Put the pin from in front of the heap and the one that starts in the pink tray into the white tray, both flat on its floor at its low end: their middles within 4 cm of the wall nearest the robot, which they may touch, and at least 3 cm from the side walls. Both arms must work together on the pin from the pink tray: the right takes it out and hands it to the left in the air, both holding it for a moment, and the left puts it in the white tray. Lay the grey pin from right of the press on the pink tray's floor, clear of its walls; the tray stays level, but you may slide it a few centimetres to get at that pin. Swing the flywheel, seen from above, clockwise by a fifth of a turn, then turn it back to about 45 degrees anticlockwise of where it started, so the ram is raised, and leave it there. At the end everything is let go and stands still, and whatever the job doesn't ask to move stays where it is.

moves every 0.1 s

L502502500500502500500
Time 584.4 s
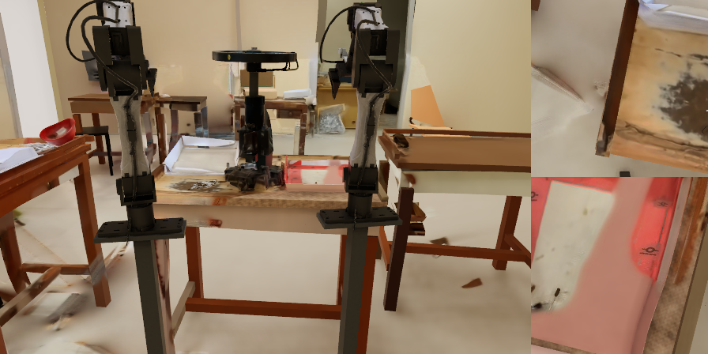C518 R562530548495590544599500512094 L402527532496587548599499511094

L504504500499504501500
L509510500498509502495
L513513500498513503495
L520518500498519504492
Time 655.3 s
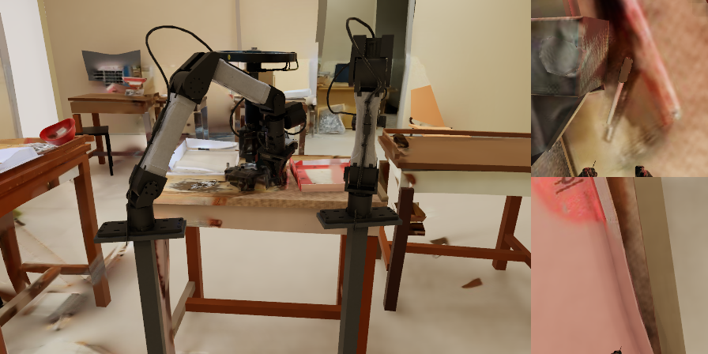C518 R580570547508596526596500471000 L507591534505596526586509450017

L503512506
L504513507501499499500
L505510506
L505509506
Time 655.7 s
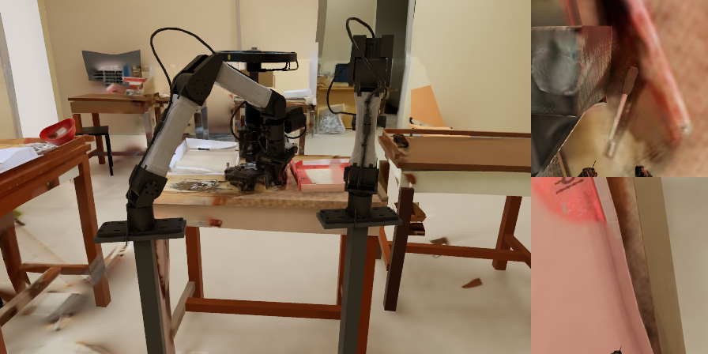C518 R580570547508596526596500471000 L507594535504597526587510451017

L505509506
L504510507
L504511507
L503511507
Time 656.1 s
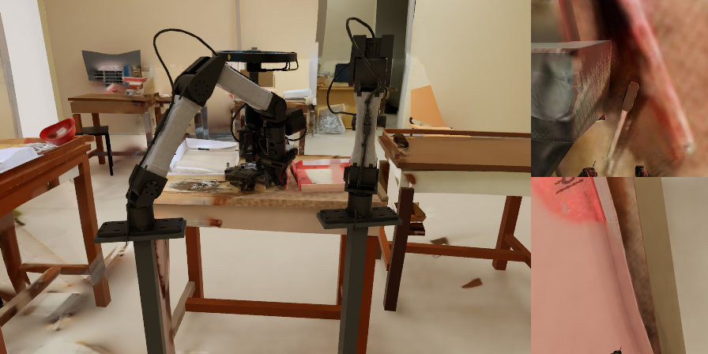C518 R580570547508596526596500471000 L508596536504596526587509452017

L503509505
L503508504
L503507503
L503506502
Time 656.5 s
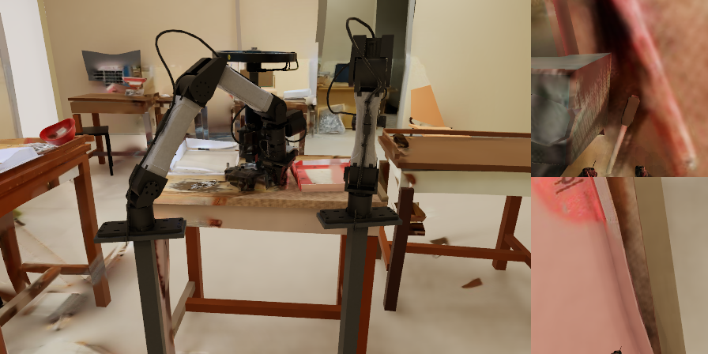C518 R580570547508596526596500471000 L508597537505596526587509452017

L502506502
L502505502
L501504502
L502504502
L502504502
L502504501
L502504501
L502504501
L502504501
L502504501
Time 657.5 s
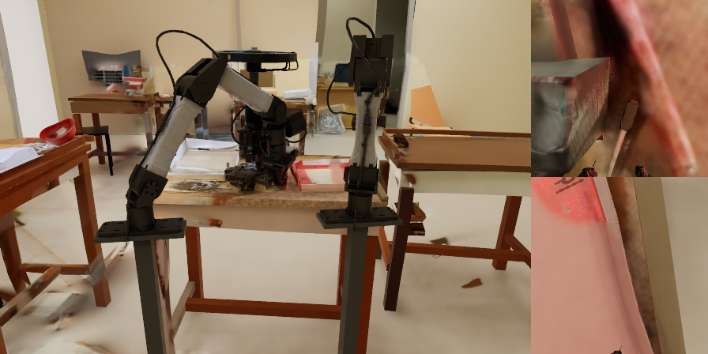C518 R580570547508596526596500471000 L509598537505596527587509452017

L501504501
L500504500
L499504499
L498503499
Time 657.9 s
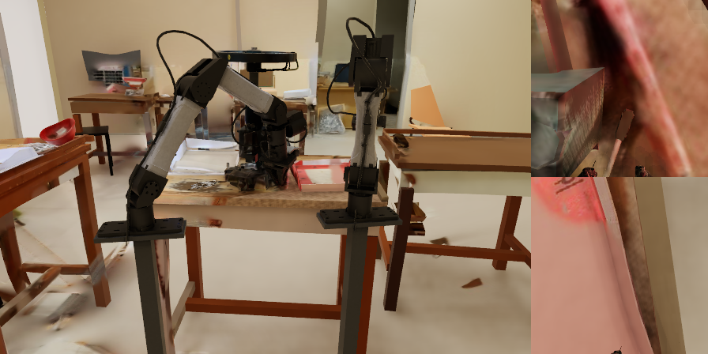C518 R580570547508596526596500471000 L509598538506596527587509451017

L498503498
L497504498
L497504498
L498505498
L498505498
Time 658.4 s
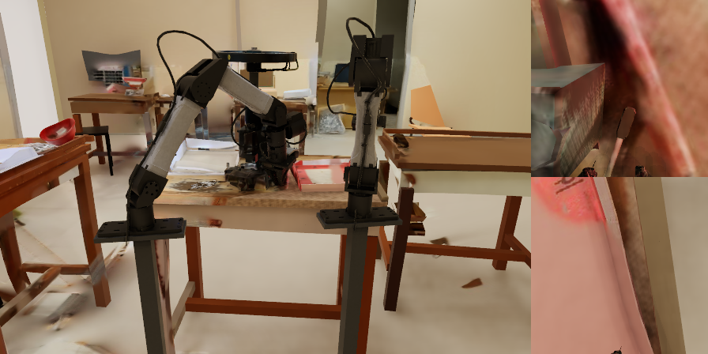C518 R580570547508596526596500471000 L509599537506596527587509451017

L498507498
L498509498
L498509498
L498510498
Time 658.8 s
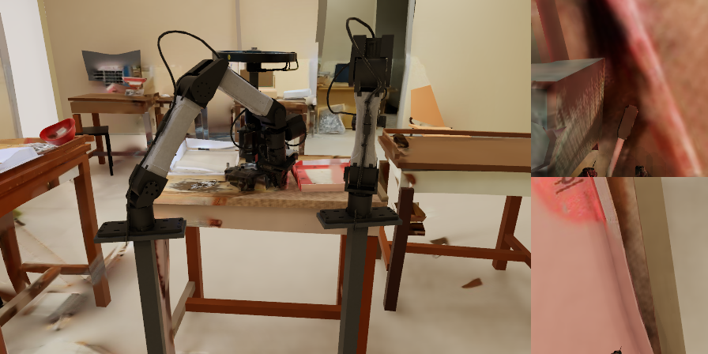C518 R580570547508596526596500471000 L508600537505596527587509451017

L498510498
L498511498
L498510498
L498511498
L498511498
L498511498
L498511498
L498511498
L498510498
L498510498500500501495
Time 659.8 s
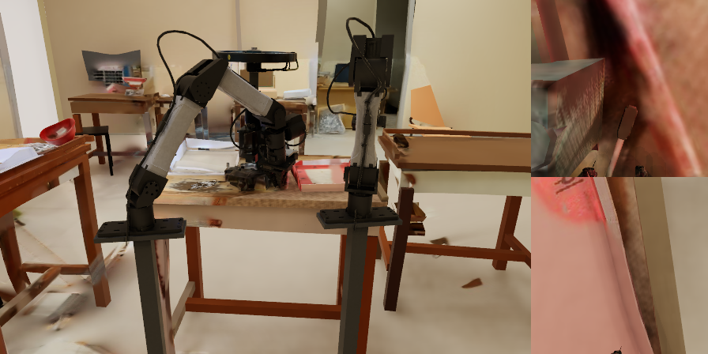C518 R580570547508596526596500471000 L509600537506596527587509451017

L498511498500500501495
L497510497500500501493
L496510497499500502495
L495510497
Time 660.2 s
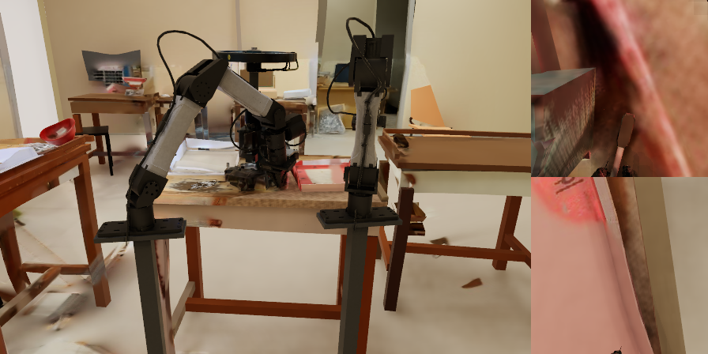C518 R580570547508596526596500471000 L510600537508596528587507451008

L494510496499500503500
L494510496499500503500
L493510496499499503500
L494510496499500503500
L494510496499500504500
L493510496499500503500
L494510496499500503500
L493510496499500503500
L493510496499499503495
L493510496499499503495
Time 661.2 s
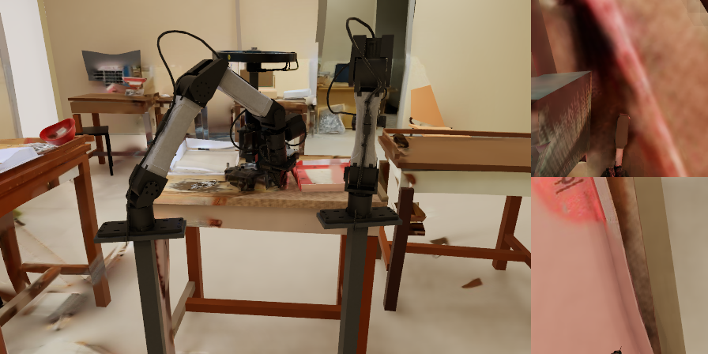C518 R580570547508596526596500471000 L510600538509596528587506451001

L492510496499499504500
L492510496499499504500
L492510496499499504500
L492510496499499504500
L492510496499499504500
L492510496499499504500
L492510496499499504500
L492510496499499504500
L492510496499499504500
L492510496499499504500
L492510496499499504500
L492510496499499504500
L492510496499499504500
L492510496499499504500
L492510496499499504500
L492510496499499504500
L492510496499499504500
L492508495499499504500
L492505494500499504500
L492499492501499504500
L491492490502499504500
L491483489504499504500
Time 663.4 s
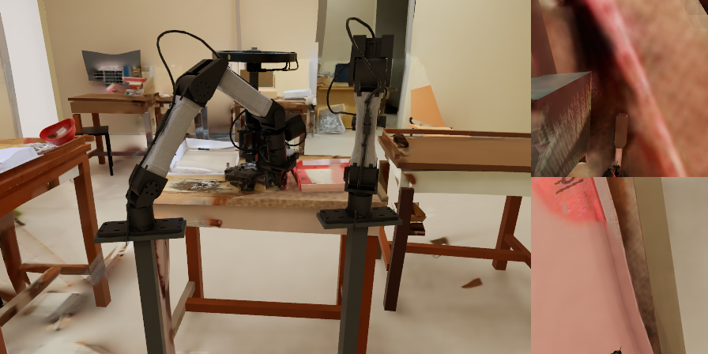C518 R580570547508596526596500471000 L510600538509595529587507451001

L490474487505499503500
L492465485506499501500
L494456485507499499500
L499445487510500494500
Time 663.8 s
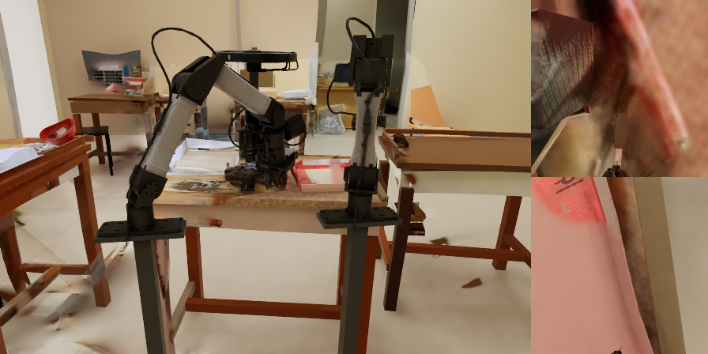C518 R580570547508596526596500471000 L508597534507595531586510450001

L502439488512501491500
L503438487513501488500
L506439488513502486500
L510444491512502486500
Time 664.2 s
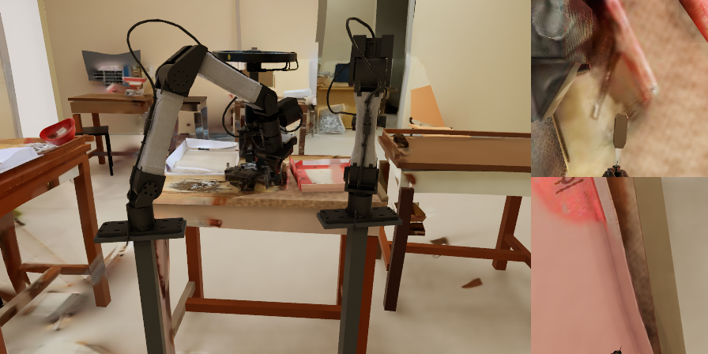C518 R580570547508596526596500471000 L507587529513592536585508448001

L515446495512501485500
L523457501510500488500
L527466505508498491500
L533472510506497493500
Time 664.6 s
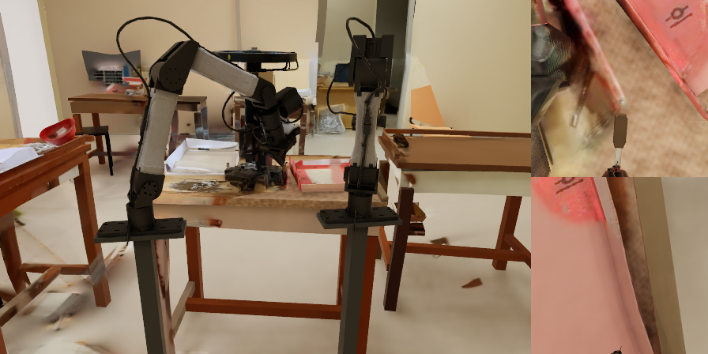C518 R580570547508596526596500471000 L513578528523588541584504446001

L537477514505496494500
L534489512502495498500
L530494509501495500500
L529492508501495501500
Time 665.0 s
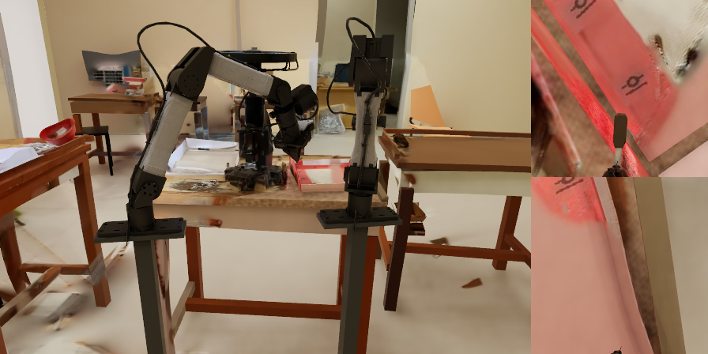C518 R580570547508596526596500471000 L525578533524587543585502448001

L528490507501495501500
L525492506500495501500
L521495505499495501500
L514501504498496503500
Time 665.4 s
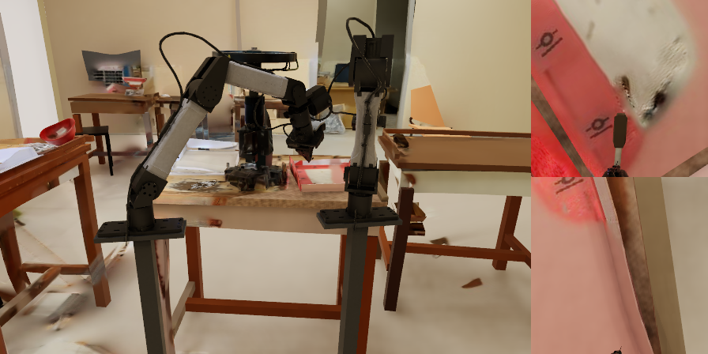C518 R580570547508596526596500471000 L533578537523588542586502450001

L510504503498496503500
L506507501497497503500
L504508501496497503500
L503502500497498501500
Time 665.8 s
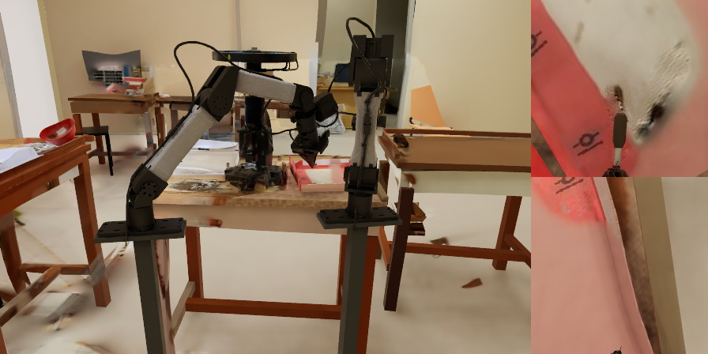C518 R580570547508596526596500471000 L536584538518590540587504451001

L504500499497498500500
L503499498497499500500
L505500500497499500500
L503499499497499500500
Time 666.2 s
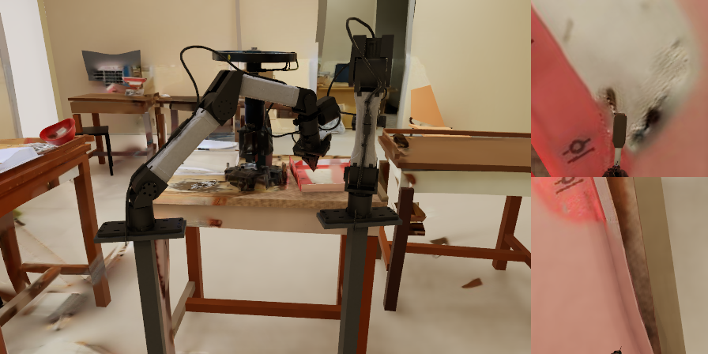C518 R580570547508596526596500471000 L538587538517591538587504451001

L502499500497498500500
L501498500497498499500
L502498502497498499500
L501498502498498499500
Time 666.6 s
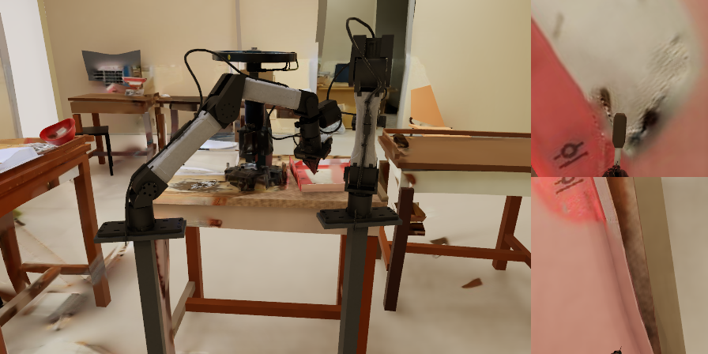C518 R580570547508596526596500471000 L538590539516592536587504450001

L501497502
L501496501498498499500
L501494501
L501494501
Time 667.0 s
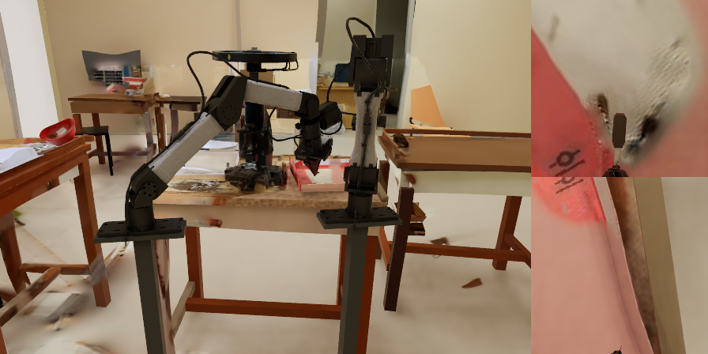C518 R580570547508596526596500471000 L539591539516592535587504450001

L500493500
L500492500
L500491500
L500491500
L500491500
L500491500
L500491500
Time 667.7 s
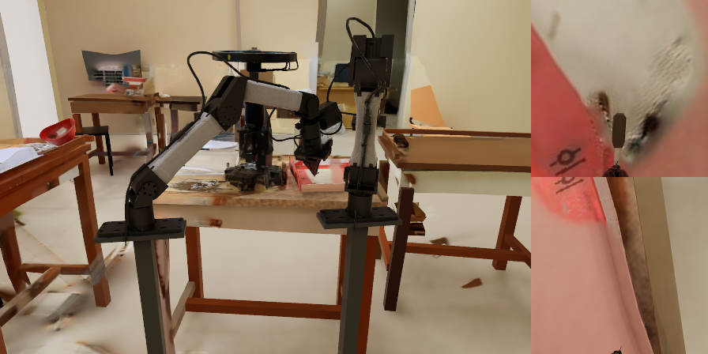C518 R580570547508596526596500471000 L538591539515593535587504451001

L500492500
L500494501
L500497500
L500497500
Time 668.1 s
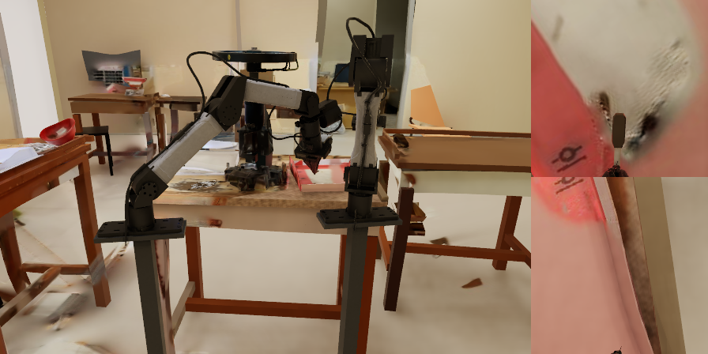C518 R580570547508596526596500471000 L538589539516593534587503452001

L500498500
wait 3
L500498500
hold
hold
L500498500
L500498500
L500500500
L500501500
L500507500
L500512500
L500518500
L502518501
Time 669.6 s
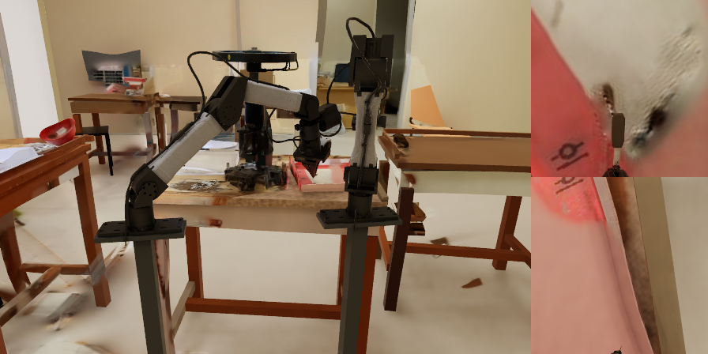C518 R580570547508596526596500471000 L537593538514593533588504452001

L504515502
L505509503502500497500
L505509503
L505509503
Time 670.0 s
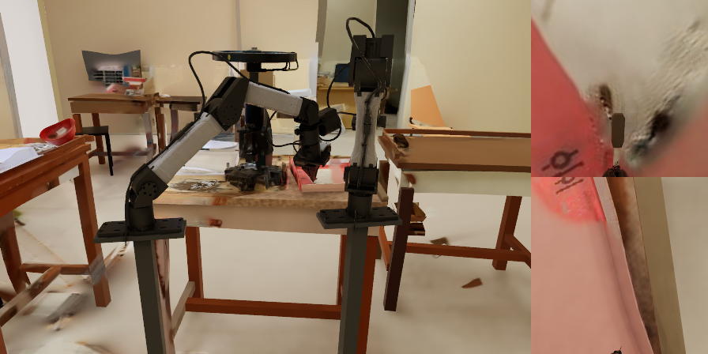C518 R580570547508596526596500471000 L537596538514593533588504452001

L504510503
L503512502
L503513502
L503510502
